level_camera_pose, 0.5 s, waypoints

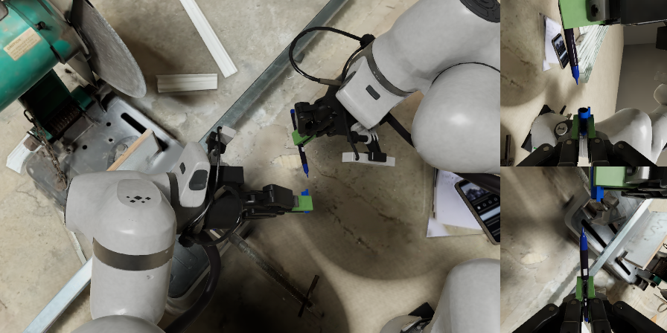R 87 714 325, -49 87 -9, -86 -50 -14, 7. L 82 711 206, 93 35 10, 36 -93 -3, 12. Camera 1000, 0 93 36, 100 0 0
R522678331451587491414450486007 L520678302593535510536407497012

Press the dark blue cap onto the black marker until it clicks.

R522678331451587491414450486000 L522680307595526514526404505000
